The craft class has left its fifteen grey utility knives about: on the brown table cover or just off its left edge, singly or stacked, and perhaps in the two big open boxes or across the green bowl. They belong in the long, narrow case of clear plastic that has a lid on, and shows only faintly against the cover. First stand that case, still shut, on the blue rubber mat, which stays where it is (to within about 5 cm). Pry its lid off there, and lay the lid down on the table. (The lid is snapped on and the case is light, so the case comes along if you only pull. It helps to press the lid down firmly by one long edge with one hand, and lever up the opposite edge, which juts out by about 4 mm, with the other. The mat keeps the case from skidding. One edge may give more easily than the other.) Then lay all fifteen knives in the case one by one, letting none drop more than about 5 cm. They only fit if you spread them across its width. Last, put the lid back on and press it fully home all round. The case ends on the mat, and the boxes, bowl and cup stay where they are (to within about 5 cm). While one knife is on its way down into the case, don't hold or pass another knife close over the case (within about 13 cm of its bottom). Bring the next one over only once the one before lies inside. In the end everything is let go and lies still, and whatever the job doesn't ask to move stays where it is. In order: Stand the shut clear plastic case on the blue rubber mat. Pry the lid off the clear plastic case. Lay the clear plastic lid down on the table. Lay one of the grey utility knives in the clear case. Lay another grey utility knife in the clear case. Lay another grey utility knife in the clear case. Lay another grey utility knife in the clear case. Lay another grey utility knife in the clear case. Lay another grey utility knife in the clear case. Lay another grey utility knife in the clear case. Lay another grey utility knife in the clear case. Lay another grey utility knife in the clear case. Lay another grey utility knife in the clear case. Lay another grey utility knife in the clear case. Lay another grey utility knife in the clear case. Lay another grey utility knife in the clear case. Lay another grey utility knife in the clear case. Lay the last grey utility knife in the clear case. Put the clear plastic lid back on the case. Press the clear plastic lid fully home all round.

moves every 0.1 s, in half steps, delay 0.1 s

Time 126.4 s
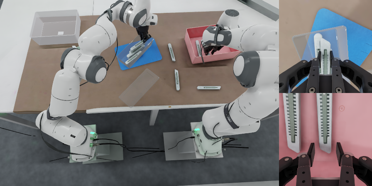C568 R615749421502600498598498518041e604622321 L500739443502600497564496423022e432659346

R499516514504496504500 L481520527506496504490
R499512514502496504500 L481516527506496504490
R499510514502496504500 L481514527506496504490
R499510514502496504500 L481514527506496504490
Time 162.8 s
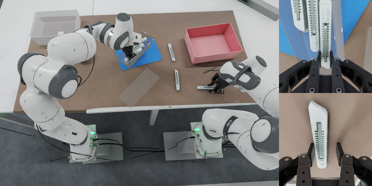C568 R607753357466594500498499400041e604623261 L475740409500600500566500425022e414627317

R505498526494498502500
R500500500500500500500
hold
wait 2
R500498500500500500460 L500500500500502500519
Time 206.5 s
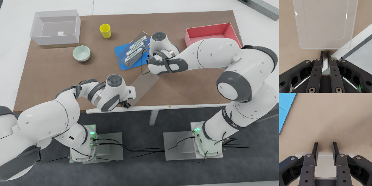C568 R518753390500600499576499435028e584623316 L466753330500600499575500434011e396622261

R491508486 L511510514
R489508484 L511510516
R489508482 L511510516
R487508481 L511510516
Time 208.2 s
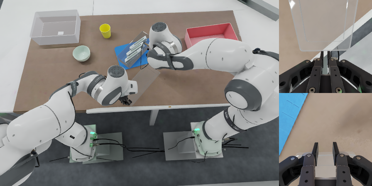C568 R518735390502600500575499434028e588620308 L468737329498600494575498434011e393625253

R484438537 L497418582514502497500
R482462557 L496442602512500497500
R479482571498498502500 L495460612510500498500
R475500579 L497476616508500500500
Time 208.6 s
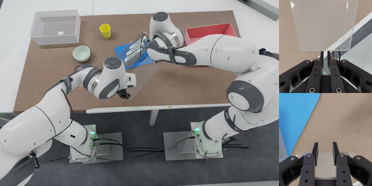C568 R518724396500600501575500433028e589620308 L467727336500600497575498434011e393626251

R474510587 L501486616506500500500
R476512591496494498500 L507492620506498500500
R478510595498494498500 L511494623508498500500
R480506595498494498500 L511494625508500498500
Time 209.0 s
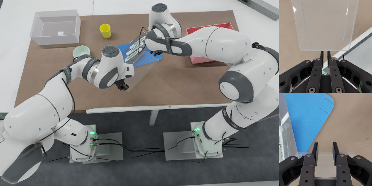C568 R515724408499600500575501434028e586622316 L465726348499600496576498435011e398623258

R482504593498496496500 L511494625508500498500
R482502593 L511494625508500498500
R480502593498496496500 L509494624510500498500
R480502595 L509494624510500498500
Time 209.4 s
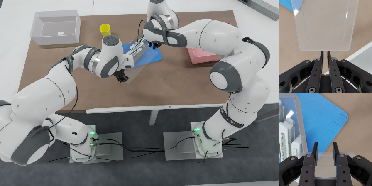C568 R514725421500600500575500434028e582628327 L464726361499600496577498436011e402620269

R480502595498494498500 L509494626510500498500
R480502595 L511494627510500500500
R482502595 L511494627510500500500
R482502595 L511496629510500500500
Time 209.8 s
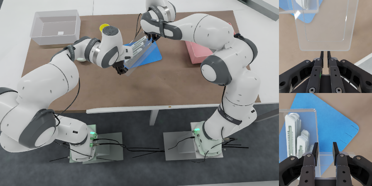C568 R512725435500600500576500435028e578635336 L463725374499600496577498436011e405619279

R482504597 L511496629510500498500
R482504591500496500500 L511498625510500498500
R482506583 L511498615510500498500
R483506571 L512500603510500500500
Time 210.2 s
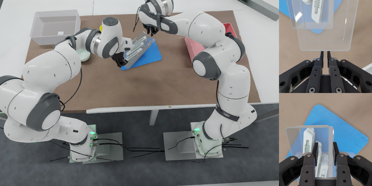C568 R511725448500600500577500436028e574644346 L462726386500600496578498437011e407619290

R486504547 L513498581510502500500
R487508535 L513502569510502500500
R489510526 L513504563510502500500
R489506518 L512502555510502500500
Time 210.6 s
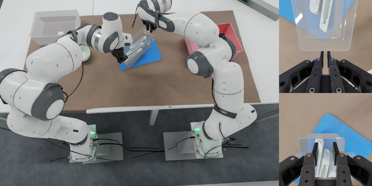C568 R510726455500600500577500436028e571652352 L462727393500600495578497438011e408620297

R492510512 L512506549510502500500
R494514506 L512510543512502501500
R496516502 L510512540512502501500
R496512502 L510510538512502501500
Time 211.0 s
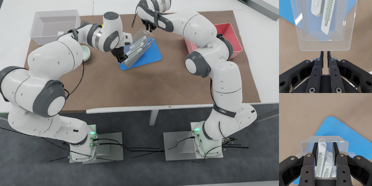C568 R510728457500600500577500436028e570655354 L462728395500600494578497438011e408621299

R496512502 L510512538514502501500
R496514504 L508514538514502501500
R496516504 L508516536514502501500
R494514504 L508512536514502501500
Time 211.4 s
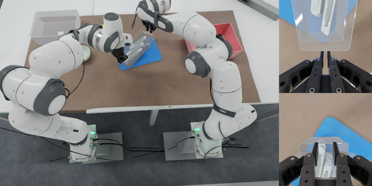C568 R510730457500600499577499436028e570656354 L462730395500600494578497438011e408621300

R494510504 L509508534514502501500
R494506504 L509502534514502501500
R494504504 L509500534514502501500
R494502504 L509500534514502501500
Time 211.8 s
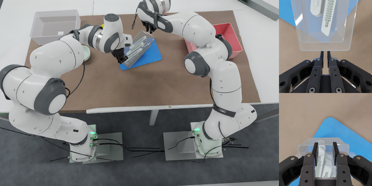C568 R510731457500600499577499436028e570656354 L462731395500600494578497437011e408621301

R494502504 L511500534514502501500
R494502502 L511500530512500499500
R494504500 L511500526510500498500
R492504500 L511498526510500498500
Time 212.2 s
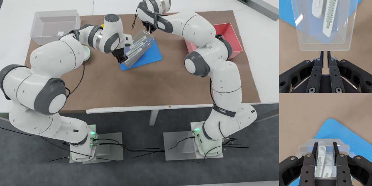C568 R510731458501600500577499436028e570656354 L462732396499600496577498437011e408621301

R492504500 L511498526510500498500
R492504500 L511498526510500498500
R492502500 L511498526510500498500
R492502500 L511498526510500498500
R492502500 L511498526510500498500
R492502500 L511498526510500498500
R492502500 L513498527510500498500
R492502500 L513498527510500498500
R494508500 L511502524510500498500
R494512502 L511508522510500498500
R494516502 L509512522510498498500
R494520504 L509514520510498498500
R496516504 L507512518508498498500
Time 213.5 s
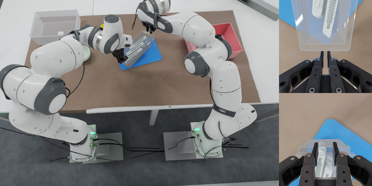C568 R510732458501600500577499436028e570657355 L462733396499600496577498437011e408621301

R498512506 L507510516508498500500
R500508506 L505506516508498500500
R502506508 L505506514508498500500
R502504510 L505504516508498500500
